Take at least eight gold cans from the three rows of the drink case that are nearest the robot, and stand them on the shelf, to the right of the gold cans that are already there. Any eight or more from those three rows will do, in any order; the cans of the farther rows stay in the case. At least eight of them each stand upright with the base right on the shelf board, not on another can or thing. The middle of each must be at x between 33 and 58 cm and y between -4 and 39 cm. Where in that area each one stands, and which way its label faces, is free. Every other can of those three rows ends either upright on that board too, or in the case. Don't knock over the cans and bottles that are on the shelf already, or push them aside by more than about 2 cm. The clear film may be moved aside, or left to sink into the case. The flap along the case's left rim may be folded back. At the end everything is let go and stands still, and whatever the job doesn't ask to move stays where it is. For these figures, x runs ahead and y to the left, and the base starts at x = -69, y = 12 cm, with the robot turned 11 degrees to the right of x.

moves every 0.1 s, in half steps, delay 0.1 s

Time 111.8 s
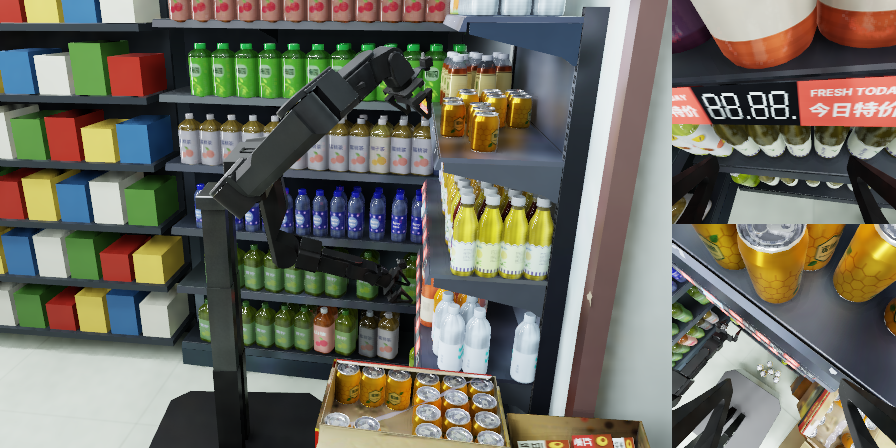C520 R554567629551580530551500414084e478552560 L572746731586550506497517401099e456700738

R433526460506496490500
R435534460504494490500
R445544462502494494500
R451552467500492496500
R459556467500490498500
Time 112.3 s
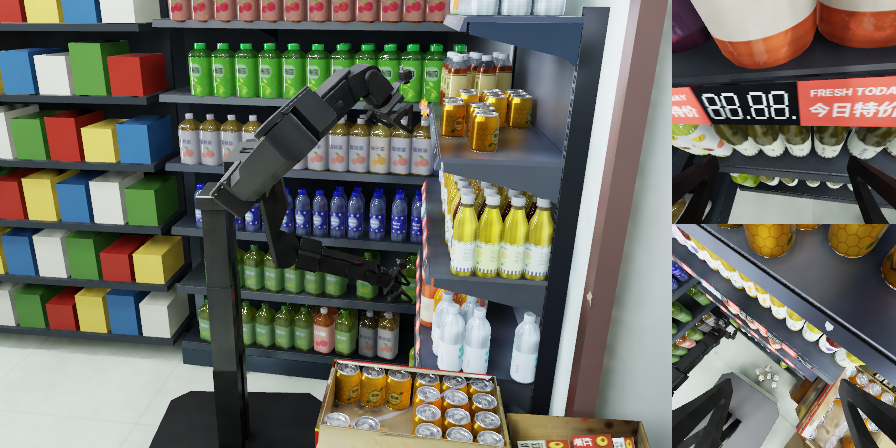C520 R543575620555576534553500415084e468562546 L572746731586550506497517401099e456700738

R469562467500492500479
R479572467500496502479
R481576471498494502488e485556462
R481576471500494502500e483558462
R481574471502494502500
